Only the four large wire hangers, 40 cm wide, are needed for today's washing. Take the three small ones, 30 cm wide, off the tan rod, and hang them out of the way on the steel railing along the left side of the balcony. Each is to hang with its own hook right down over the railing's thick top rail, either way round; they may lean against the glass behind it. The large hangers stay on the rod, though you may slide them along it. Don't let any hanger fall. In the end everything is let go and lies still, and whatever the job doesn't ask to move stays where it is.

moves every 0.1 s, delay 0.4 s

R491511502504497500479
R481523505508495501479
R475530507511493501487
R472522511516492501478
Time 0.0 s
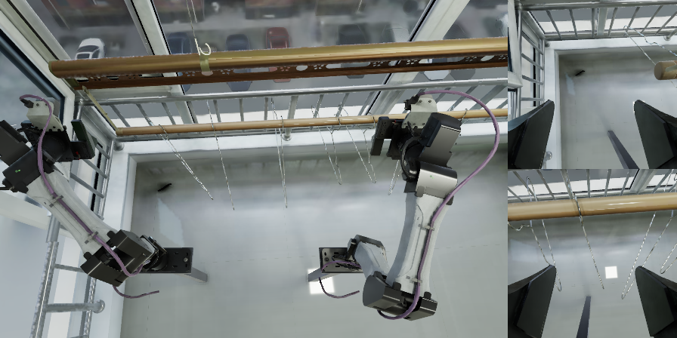C567 R589683352502556583600500498087 L380682352500554584600500500087

R474514516520493500479
R475512518521493501487
R475512518522493501500
R476510518522494501500
R477507517522494502500
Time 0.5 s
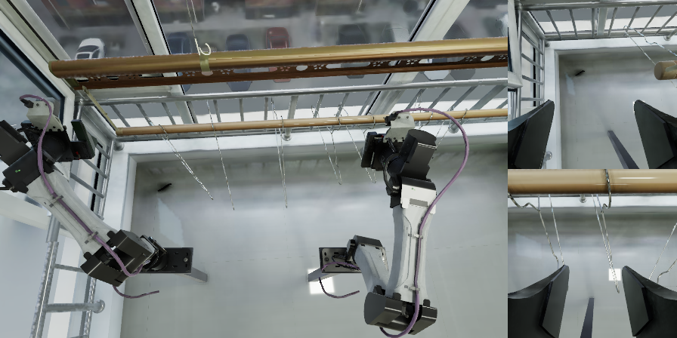C567 R581698351493554584600502506052 L380682352500554584600500500087

R485496516519497502500
R489492515518498502495
R489490514517499501495
R488494511516498501500
R490494509514499501500
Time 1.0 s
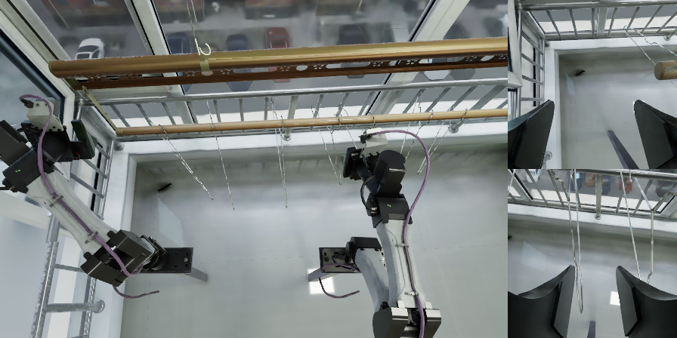C567 R569713353481542589598503519045 L380682352500554584600500500087

R493491508513500502500
R494489508512500502500
R495489507511500502500
R495491506510500502500
R495493506509500501500
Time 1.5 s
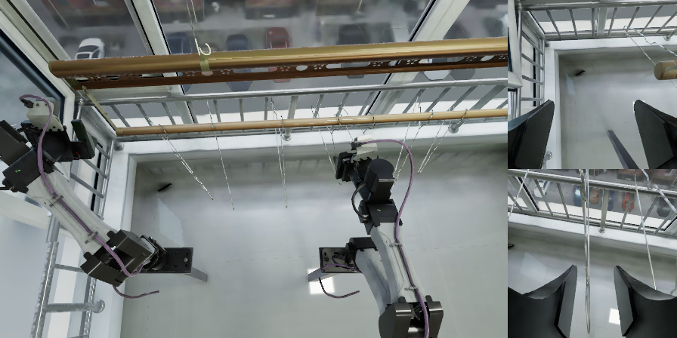C567 R565717355477532592597501524041 L380682352500554584600500500087

R495494505509500501500
R497493505507500501500
R499491505506501501500
R500490505506501501500
R500491504505501501500
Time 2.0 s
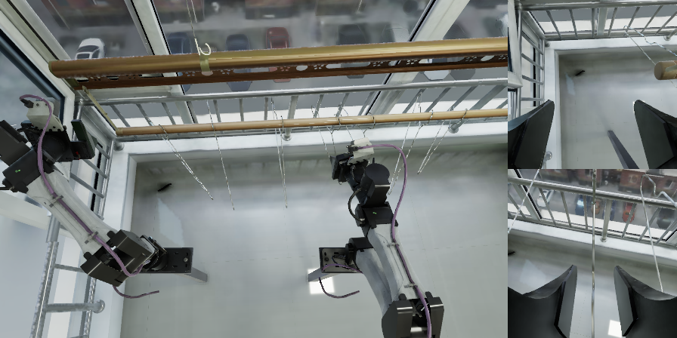C567 R562718356475526593596500526041 L380682352500554584600500500087

R500492503504501501500
R500493503504501501500
R500495502503501501500
R500497501
hold
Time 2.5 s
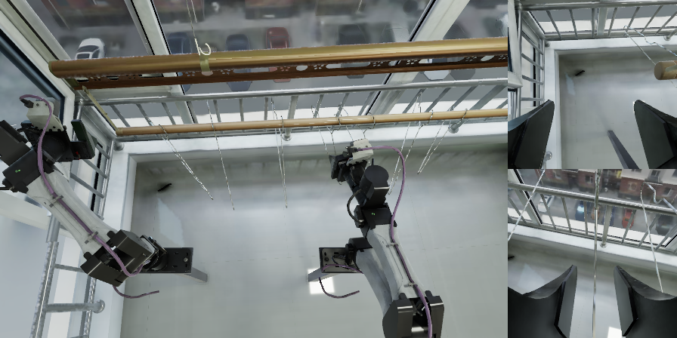C567 R562717357474522594596499527041 L380682352500554584600500500087

hold
hold
hold
hold
R498507505
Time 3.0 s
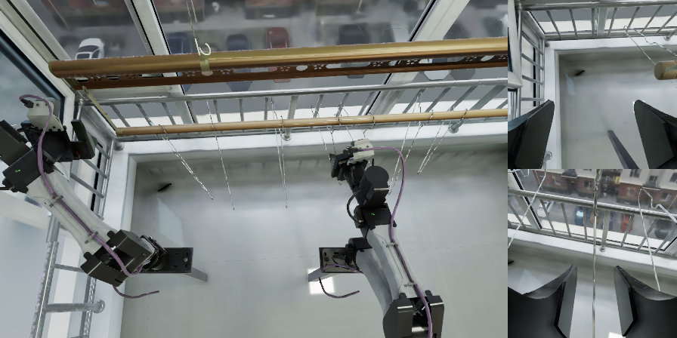C567 R562716357475519595597499526041 L380682352500554584600500500087

R496514510499500501500
R496516512
R497514512
R498504510504501501500
R498496510506501501500
R499493508505501501500
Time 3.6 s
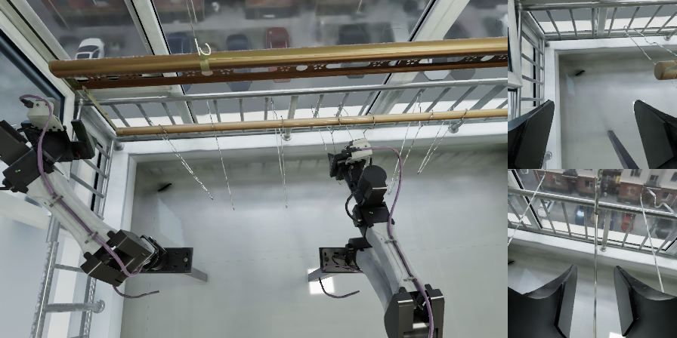C567 R561720359474521594597500526041 L380682352500554584600500500087

R500493505504501500500
R501493503503500500460
R500495502502500500460
R501497501501500500479
R501497501
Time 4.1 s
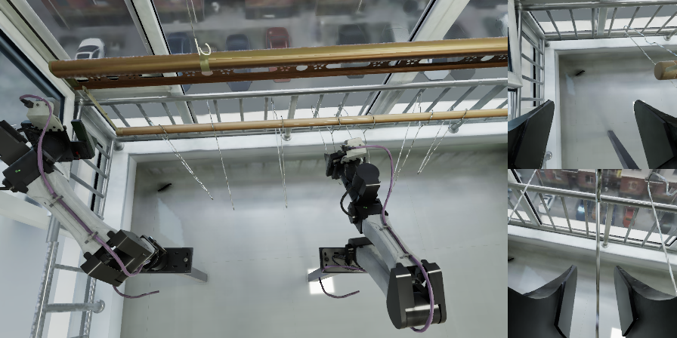C567 R560725362475522594597501526041 L380682352500554584600500500087

R500498501
R500498501
R501490501
R501483500
R501476497499500500499
R501470494498500499499
R502470491497500499499
R504477488494500498499
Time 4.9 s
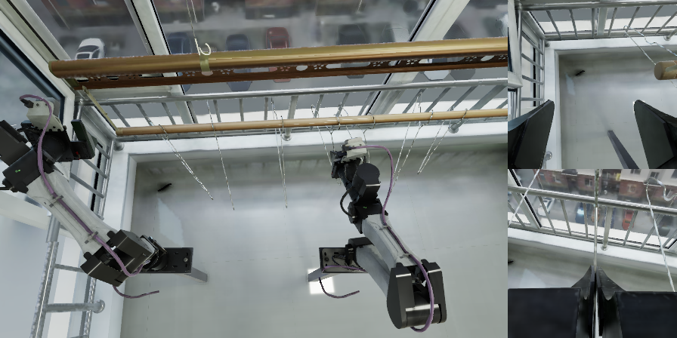C567 R560724362475521595597501525002 L380682352500554584600500500087

R505482484492500498499
R505480482492499498499
R507482475492499498499
R508486469491499498499
R508490460489498497499
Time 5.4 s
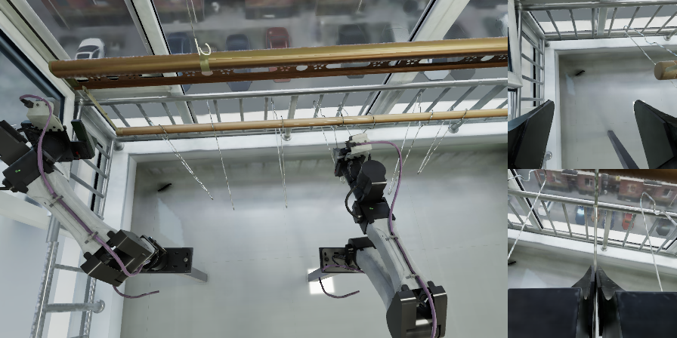C567 R560714360475522594597501525002 L380682352500554584600500500087

R507491454487497496499
R505496462488496496499
R498493462488491496499
R491489461487485495499
R488485461488483495499
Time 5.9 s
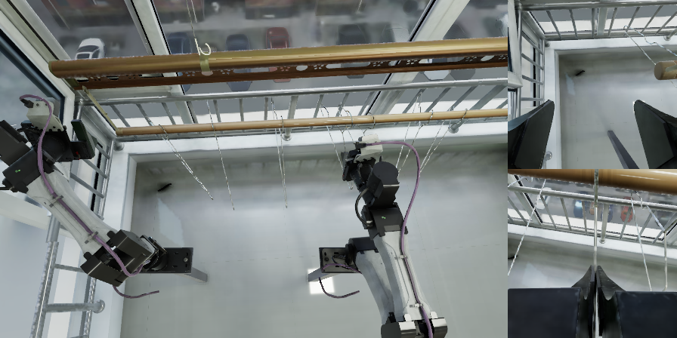C567 R564706351478527594597502523002 L380682352500554584600500500087

R483480463490480496499 L514501494503505498490
R480484464489478496499 L528502488505511497490
R479489467488478496499 L538502485507514496494
R477488468489477497499 L546497483509517497490
R476488468491477498499 L552496484510519497490
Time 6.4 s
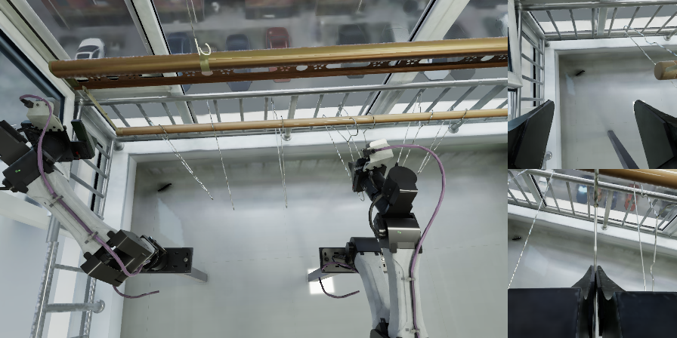C567 R565697339472535590595499530002 L380682352500554584600500500085

R477486468492477498499 L552499485509520496493
R475488469493477499499 L554501485508521495489
R472489471494476500499 L555501485508521494490
R471493472494477501499 L556501486508521494494
R465496475496476502499 L558501485508522494490
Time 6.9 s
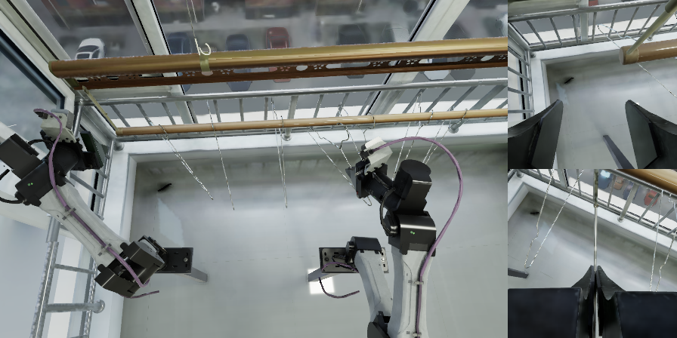C567 R559689331455543578586498550002 L392684347513548587599497487068

R462498479497476503499 L558500484509522494490
R463499483498478504499 L554501484508521494493
R462502490499480505499 L554501482508521493495
R460504496500481506499 L554501481508522493495
R462506497500483506499 L550501482507520493500
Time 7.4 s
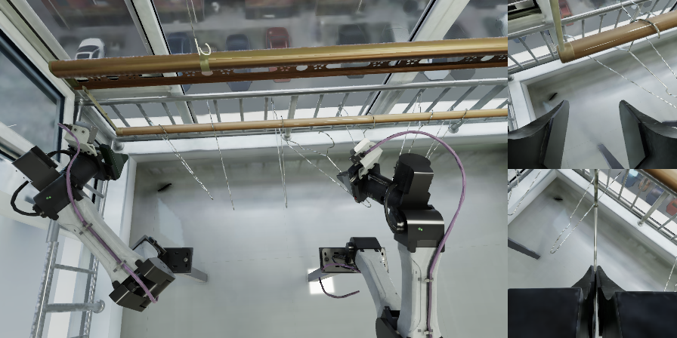C567 R550685325438547564571499570002 L408685343533540586594495466052

R461505501500484506499 L550500481507521494500
R459504503502484506499 L549499481508521494500
R462504502502485506499 L542497483507519494500
R461504502502484506499 L541497483507519493500
R459503502502483507499 L541495482508519493500
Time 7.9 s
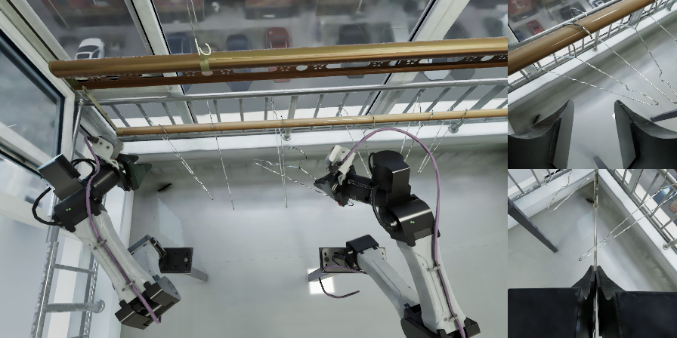C567 R535687321421544544549501587002 L426686338554531578583494445044

R461501499502483507499 L537498483507518493500
R458503497502481508499 L536496482507518493500
R459502495502481508499 L534494483507517494500
R461499494502481508499 L533495483506517494500
R472496494502485507499 L522494488505512495500
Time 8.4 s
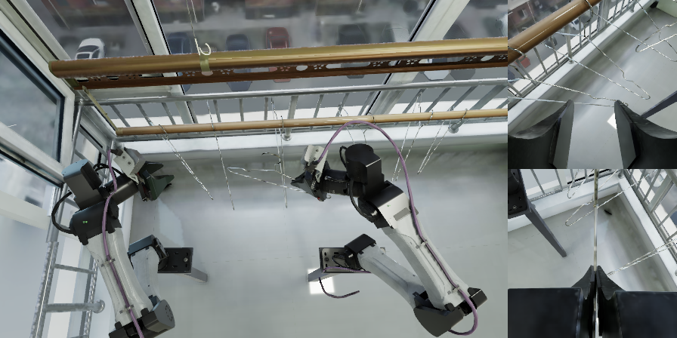C567 R521691323412539528531502595002 L442688331572523565568496427044

R477497493502487506499 L516494491505509496496
R480497492502488506499 L515495492504508496496
R480500491500487505499 L517496489504509497500
R482503491499488504499 L515496490504508497500
R485502491499489503499 L511497493504505498500
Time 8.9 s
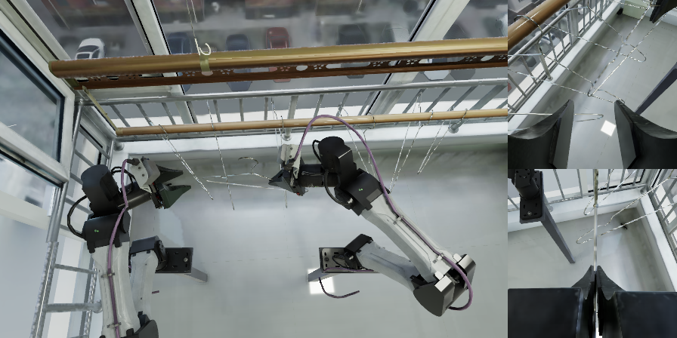C567 R507694325407534513515502599002 L454688325584516551552497415043

R487501490500490503499 L508498495504504498500
R488501491500491502499 L507498496503503498500
R489502491500491502499 L507498496503503499500
R489502491499491502499 L508499495503503499500
R492501492499492502499 L505499497503502499500
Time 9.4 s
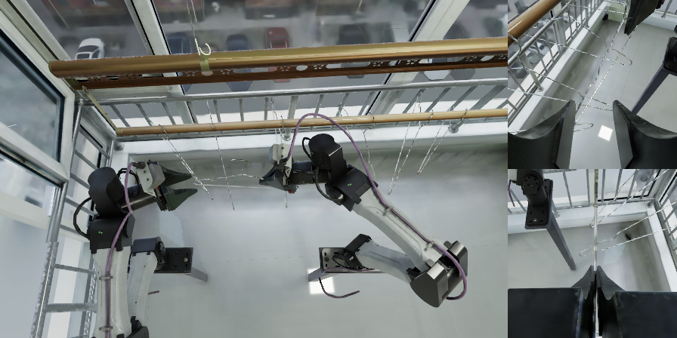C567 R501694325405530505506501600002 L459688322590512542543498410041

R494500491499493502499 L502499499
R496499491500494501499
R498500491499494501499
R498501491499495500499
R499501491499495500499
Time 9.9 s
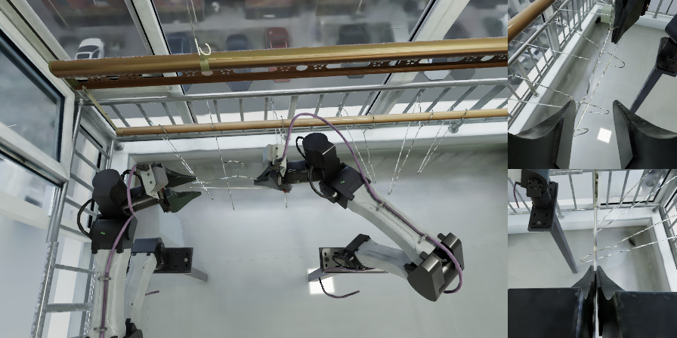C567 R498695325404528501501501600002 L462688321592510538538498408041

R499501493499496500499
R499502495499497500499
R500502497
R500502498
hold
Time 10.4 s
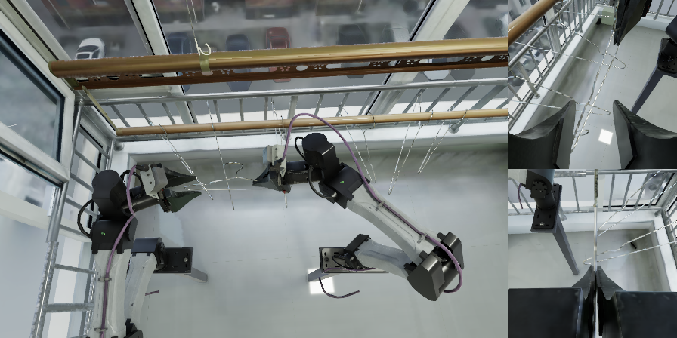C567 R497695323404527498498501600002 L462687321592509538539499408041

hold
hold
hold
hold
hold
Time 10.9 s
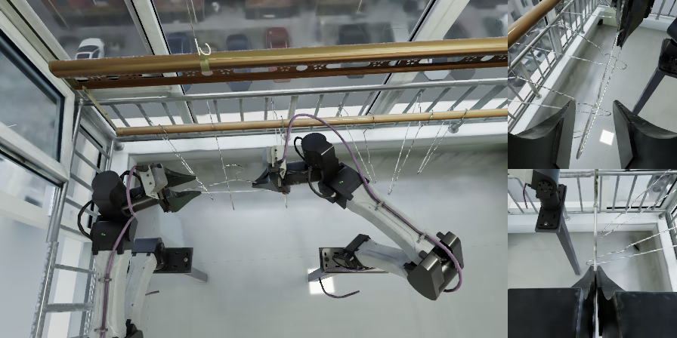C567 R497695322404527496496501600002 L462687321592509539539500408041

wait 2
L503502500500505500500
L506504500500509501500
L508505501500513501500
L510506501500515501500
L509503500501516500500
L509500497503516500500
L509497496504516500500
L509495495504516499500
L509495494503516499500
L508497494502515499500
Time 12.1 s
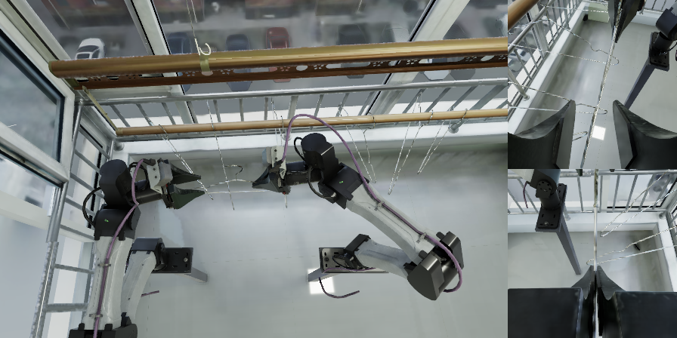C567 R497695322404527496496502600002 L464691322595511528528496404041

L511499494501514499500
L512500493501513499500
L509498493500510498500
L508497495501507498500
L508497496501505498500
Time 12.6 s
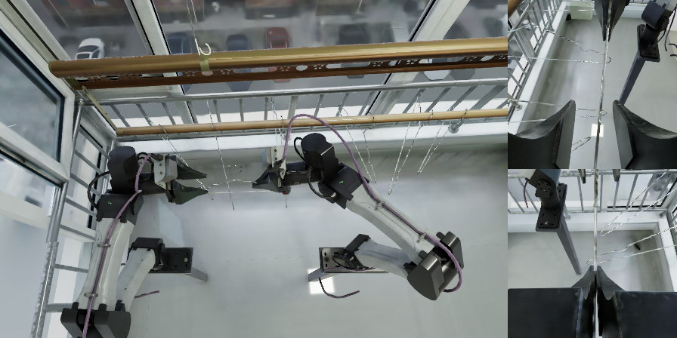C567 R497695322404527496496502600002 L467692323598512514514499401041

L510499496501505498500
L507502498499503498500
L506503501
L507503503
L507502502
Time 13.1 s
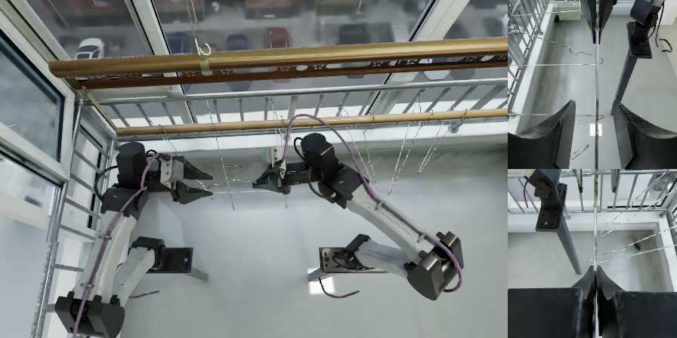C567 R497695322404527496496502600002 L471694322599512505505500400041

L505501502
L502499503
L500499502
hold
L500500500499500500460
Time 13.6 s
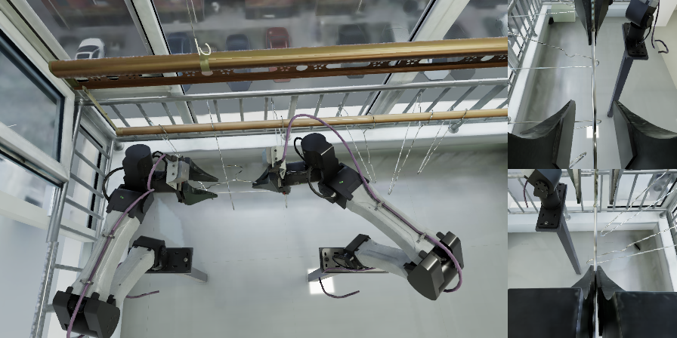C567 R497695322404527496496502600002 L474696322599511503503499400041

L500500500499500500460
L500500500499500500478
hold
hold
hold
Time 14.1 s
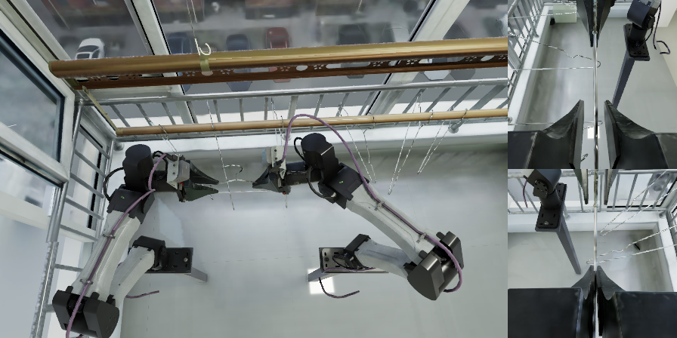C567 R497695322404527496496502600002 L474695322599511503504499400012

hold
hold
hold
hold
R500499499500499500530
R500499499500499500530
R500499499500499500523
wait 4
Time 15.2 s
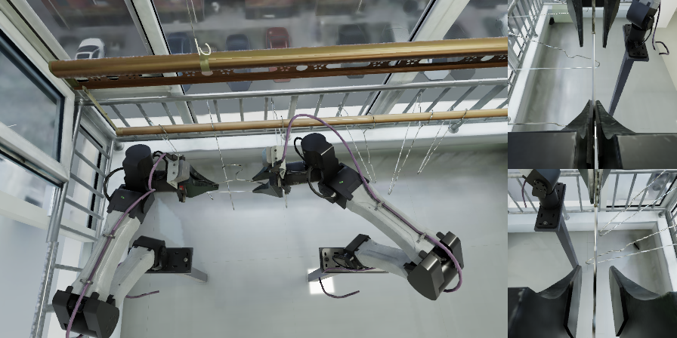C567 R497695322404528496497502600030 L474695322599511503504498400002

R508489501
R516480502
R528467503501501501500 L491491500498493505498
R537457505502502502500 L482482500496487509498
R542469507502506502505 L478476499496484512498
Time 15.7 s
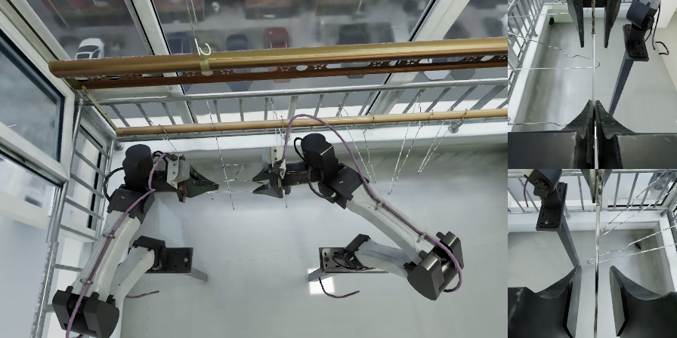C567 R497696322404528495496503600031 L474695322599511503504498400002

R544487507500510501505 L476478496496484513498
R545503509498512499500 L477488493493485513498
R530507505498509499500 L483498493493490510498
R528515508497510499500 L482498493493489511498
R530521511497512500500 L481493493493488511498
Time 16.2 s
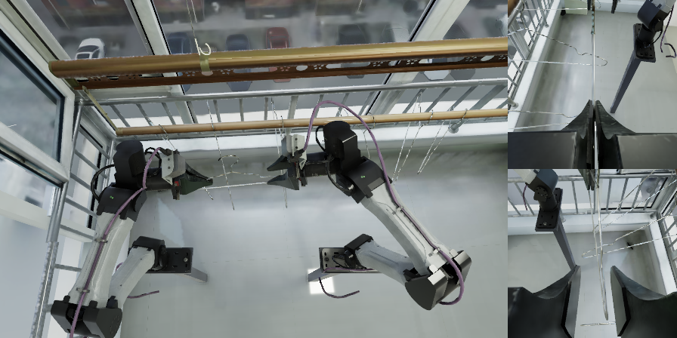C567 R508684325403526501501500600034 L470688323597517514515498401002

R536521515497515500500 L479486494494487512498
R538519517499517501506 L477484494494487512498
R536518516500516501506 L476489494491486513498
R534519515500515501500 L477493495490486513498
R534517517501516501500 L477493494490486513498
